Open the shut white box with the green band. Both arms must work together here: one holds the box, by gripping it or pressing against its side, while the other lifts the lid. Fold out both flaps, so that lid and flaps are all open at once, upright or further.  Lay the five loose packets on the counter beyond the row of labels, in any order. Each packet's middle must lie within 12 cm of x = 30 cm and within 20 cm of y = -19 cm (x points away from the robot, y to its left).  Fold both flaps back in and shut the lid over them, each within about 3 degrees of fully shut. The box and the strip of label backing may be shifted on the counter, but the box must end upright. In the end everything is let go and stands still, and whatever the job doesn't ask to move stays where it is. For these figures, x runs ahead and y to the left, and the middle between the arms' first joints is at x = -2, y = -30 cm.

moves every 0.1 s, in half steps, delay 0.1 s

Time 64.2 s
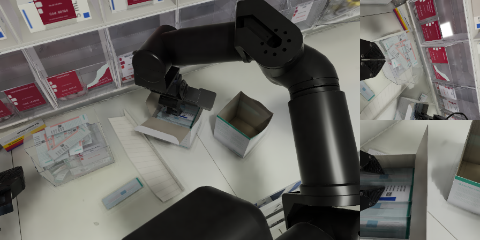C553 R503674398516589543468546417020e546577344 L426616308499561579600500501000e395598188

R502506501
R503506499
R502506501
R503506499
R503506499
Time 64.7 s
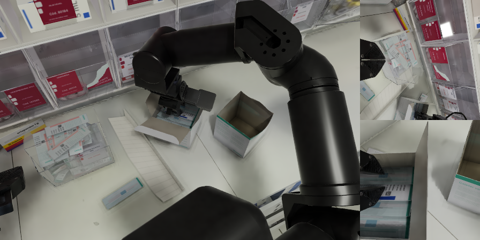C553 R503675398516589543468546417020e546577344 L426616308499561579600500501000e395598188

R501504498
R501504498
R504504497
R504504497
R502504496
R501504498
R501504498
R500502496
R501502494
R500502491
R500502491
R499502493
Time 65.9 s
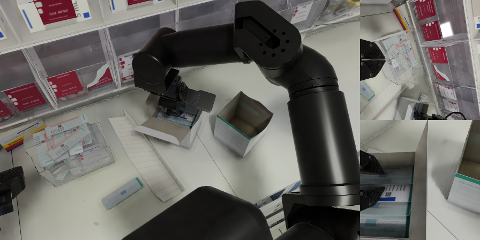C553 R503675397516589544468546418020e546577344 L426616308499561579600500501000e395598188

R499502493
R498502492
R498502492
R498502495
R499502493
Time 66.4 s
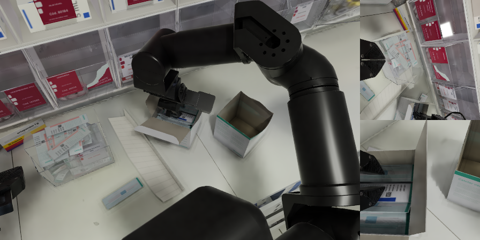C553 R503675397516589544468546418020e546577344 L426616308499561579600500501000e395598188

R498502492
R498502492
R498502492
R498502492
R498502492
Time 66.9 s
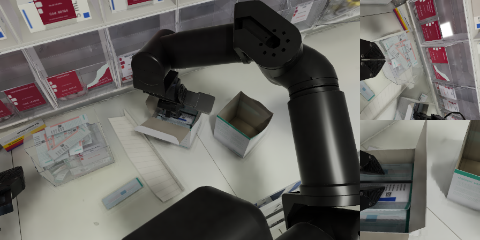C553 R503675396516588544468547418020e546577344 L426616308499561579600500501000e395598188

R498502492
R498502492
R498502495
R498502495
R498502495
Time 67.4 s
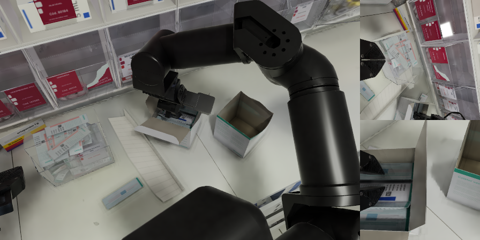C553 R502675395516588544468547418020e546576344 L426616308499561579600500501000e395598188

R498502495
R500502496
R499496497
R500492500
R503488506
R504484514
R501486514
R499488511
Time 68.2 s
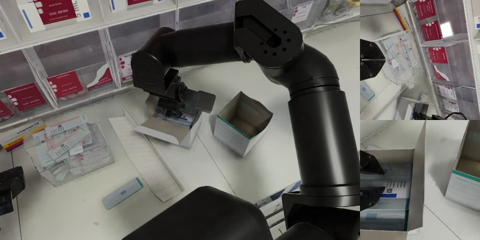C553 R503674396516589542468545417020e546576344 L426616308499561579600500501000e395598188

R501492507
R501492507
R501492507
R501494507
R501496507
R500496504
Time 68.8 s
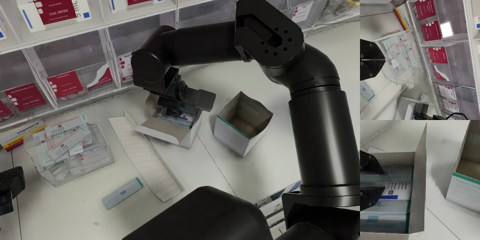C553 R503673396516589543468546417020e546576344 L426616308499561579600500501000e395598188

hold
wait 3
R501500503
R503502504
R501504503
R503504504
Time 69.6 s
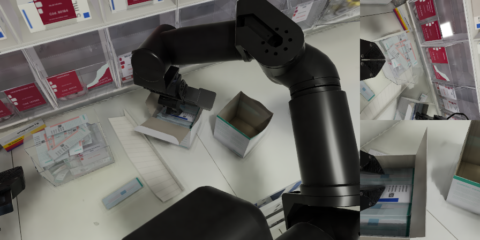C553 R503673397516589543468546417020e546576344 L426616308499561579600500501000e395598188

R503504504497502501500
R502504501
R501504503
R502506501
R502506501
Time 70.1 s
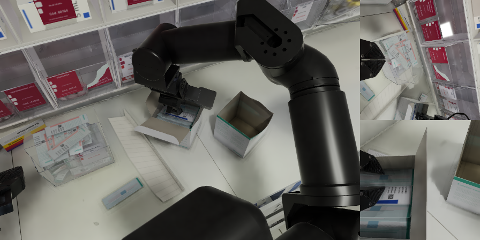C553 R504673398516589542467545417020e546576344 L426616308499561579600500501000e395598188

R502506501e495496497
R502508501e493496496
R503506504
R502504501
hold
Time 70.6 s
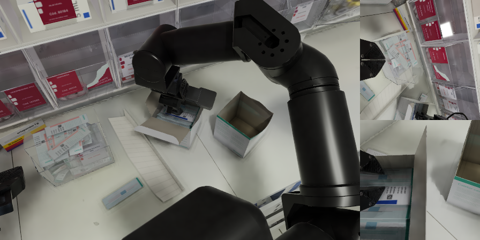C553 R504674398516589542467545417020e545576344 L426616308499561579600500501000e395598188

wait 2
R502504501
R500506500
R502508501
R502506501
R502506501
R502506501
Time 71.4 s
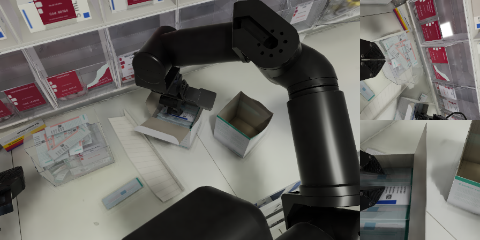C553 R504675399516589542467545417020e545576344 L426616308499561579600500501000e395598188

R502508501
R502508501
R502510501
R502510501
R502512501
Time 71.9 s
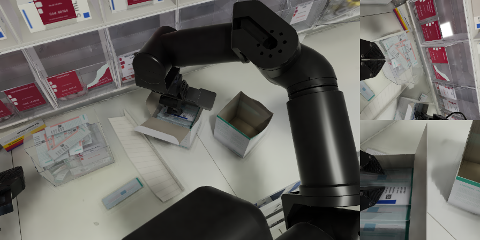C553 R504676399516589543467545417020e545576344 L426616308499561579600500501000e395598188

R504512502
R503512499
R503510499
R503510499
R503512499
R503512499
R503510499
R503510499
R503510499
R504504497
R502496496
R500492491
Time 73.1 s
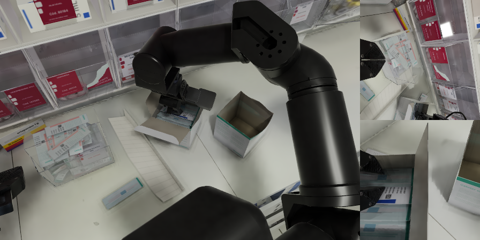C553 R504675399516589543467545417020e545576344 L426616308499561579600500501000e395598188

R500488488
R498490492
R498494495
R499498493
R498498495
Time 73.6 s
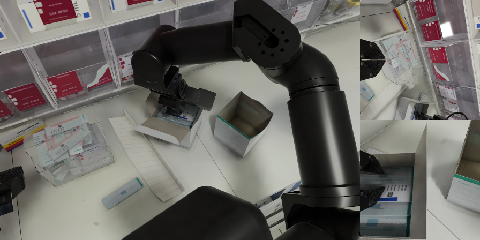C553 R503674397516589542467545417020e545575343 L426616308499561579600500501000e395598188

R498500495
R498500495
R499502497
R500502500
R500504500
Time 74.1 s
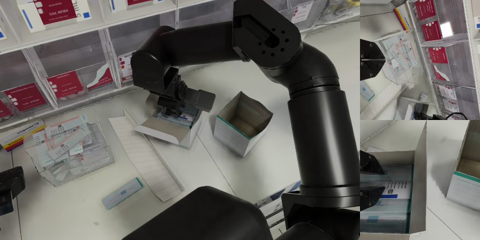C553 R503674396516589542467545417020e545575343 L426616308499561579600500501000e395598188

R501506498
R501506498
R501506498
R500506500
R502506501
R503506499
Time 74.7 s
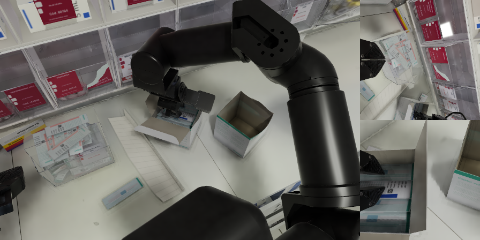C553 R503675396516589543467545417020e545575343 L426616308499561579600500501000e395598188

R501506498
R501506498
R502504496
R502504496
R502504496
R502506496
R502506496
R503504499
R504504502
R504504502
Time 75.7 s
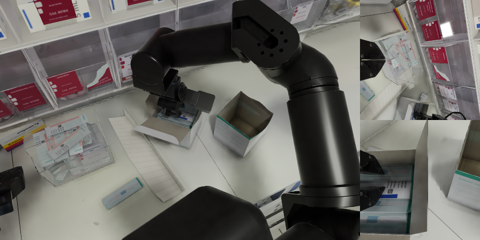C553 R503675397516589543467546417020e545576344 L426616308499561579600500501000e395598188

R504504500
R504504500
R505506503
R505506503
R504504500
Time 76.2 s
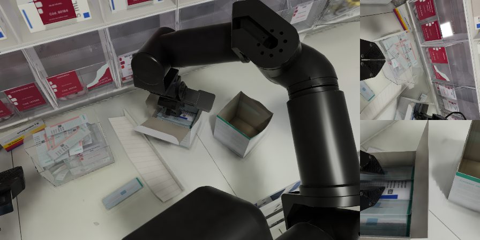C553 R503675398516589543467546417020e545576344 L426616308499561579600500501000e395598188

R504504500
R504504497
R504504497
R504504497
R504504497
R504504497
R504504497
R504504497
R503504499502500496500
R504504502506500497500
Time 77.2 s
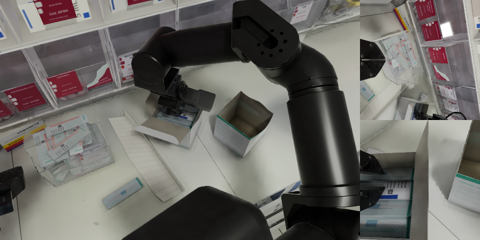C553 R503675398516589543467546418020e545576344 L426616308499561579600500501000e395598188

R505504503506500497500
R506504501504500497500
R505504503506500497500
R505504503507500495500
R506504501506500497500
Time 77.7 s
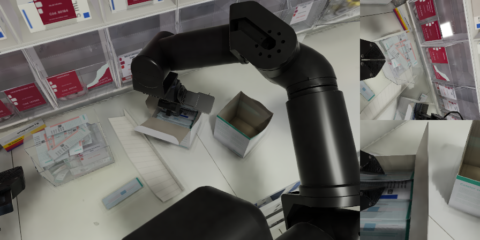C553 R504675399518585549468552421020e544576343 L426616308499561579600500501000e395598188

R506504501505500496500
R505504503504500497500
R505504503504500497500
R505504503504500497500
R506504501504500497500e503512506
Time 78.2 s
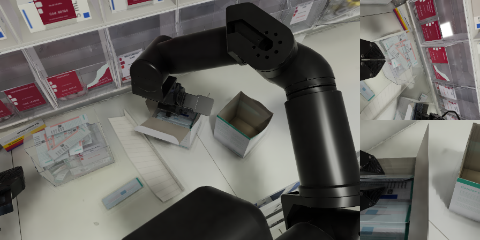C553 R504675401520583553469556423020e544576343 L426616308499561579600500501000e395598188

R504504500e503512506
R500506496
R500504496
R500504496
R500504496
R500504496
R500504496
R500504496
R500504496
R501504498
R503504499
R502504501
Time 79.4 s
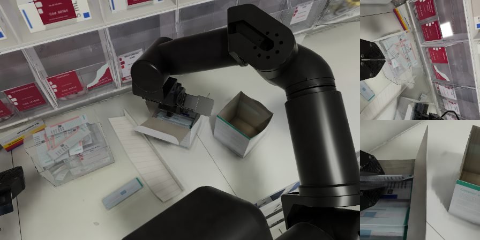C553 R505675401520582554470558424020e544577344 L426616308499561579600500501000e395598188

R504504502
R502504501
R504504502
R504502502
R504502502
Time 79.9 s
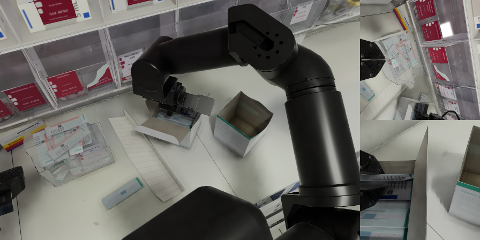C553 R505675402520582554470557424020e544577344 L426616308499561579600500501000e395598188

R504502502500502500480
R504504502500502500480
R502502501501500498488
R501500503501500498494
R501500503500500500494
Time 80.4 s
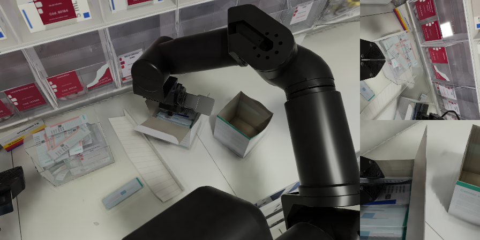C553 R505675402520582553470557424007e544577344 L426616308499561579600500501000e395598188

R502500501500500500494
R502498501
hold
hold
hold
R497484496
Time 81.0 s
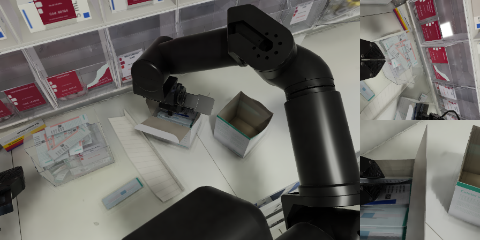C553 R505675402520582553470557424007e544577344 L426616308499561579600500501000e395598188

R494468494
R489448496
R485438494
R487428495
R489420496
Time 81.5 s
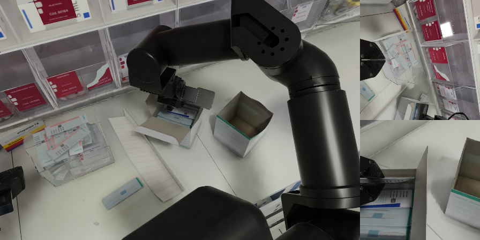C553 R505664400521582553470557423007e544571341 L426616308499561579600500501000e395598188

R489406492
R490398485
R481392472
R475392459
R483430477
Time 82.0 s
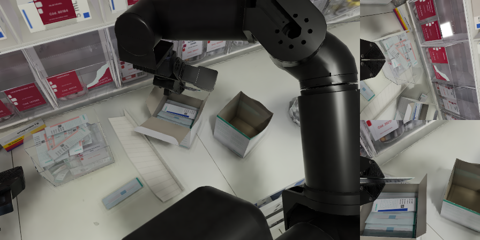C553 R502641392521583552470556423007e544561335 L426616308499561579600500501000e395598188

R494470499
R501494503
R499496502
R499496502
R499496502
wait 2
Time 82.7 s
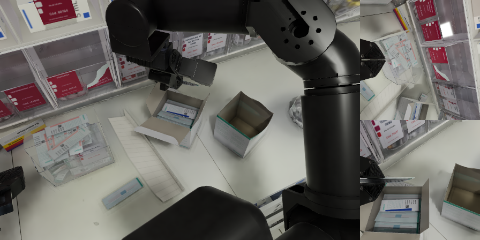C553 R501638392520582553470557424007e543558332 L426616308499561579600500501000e395598188

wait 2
R484502487500494500494e496498498
R448504449498480499494e490494492
R401506394496458500494e483492486
R373504349496440500494e478488481
R371498318497432501494e476486478
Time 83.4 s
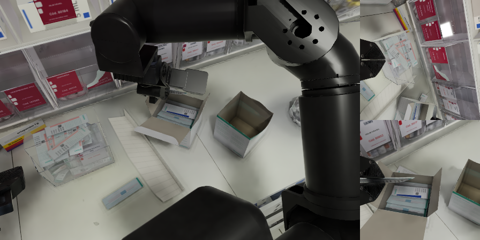C553 R485638375508583556491556418007e540556330 L426616308499561579600500501000e395598188

R387492306499430502494e477486476
R416488320501434503494e482488479
R443488353503446504494e486490483
R468492405502464501494e491494488
R486496458500484500494e496498495
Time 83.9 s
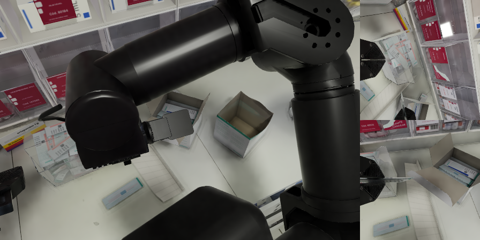C553 R466636336479582553530557424007e536554326 L426616308499561579600500501000e395598188

R497498489
hold
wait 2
R500510500e497506505
R499532506501498498494e490524518
R496564511502494496494e479548534
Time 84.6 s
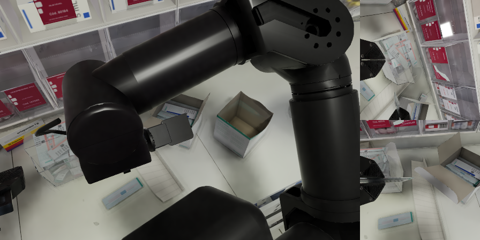C553 R466638336478581554532558425007e534557327 L426616308499561579600500501000e395598188

R498596508501490494494e471574545
R502622496499488493494e467596553
R502636483499486493494e467614553
R507644467497482494494e470628547
R510644448495482497494e477634538
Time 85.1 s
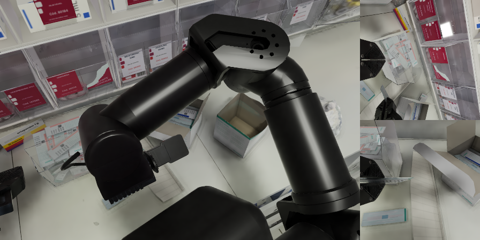C553 R464665337474580554543560432007e528579337 L426616308499561579600500501000e395598188

R512634436493484501494e483634527
R515618431491486500494e490626518
R515596431490488501494e496608507
R512570440492490502494e499582502
R510542460495494502494e501550498
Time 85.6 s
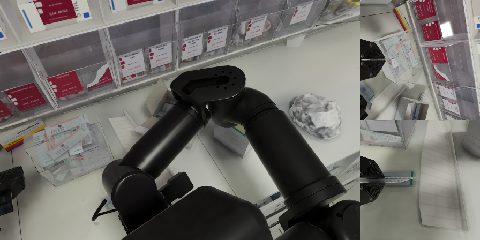C553 R466690322466581547549558435007e525604342 L426616308499561579600500501000e395598188

R505518482e500522500
R503506495
hold
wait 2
R500512500
R500522500
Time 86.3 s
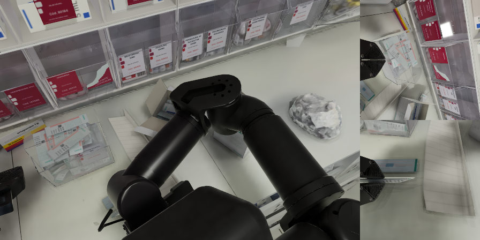C553 R467692320464581546549558435007e525610342 L426616308499561579600500501000e395598188

R503518499498502499514
R503508499498502499514e496494498
R500502500498500499512e496490498
R500500500501500498505
hold
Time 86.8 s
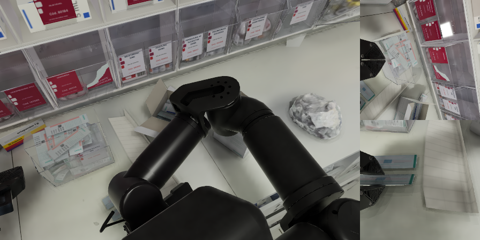C553 R467695320465582546549557434019e525610342 L426616308499561579600500501000e395598188

hold
hold
hold
R513484484
R526468464
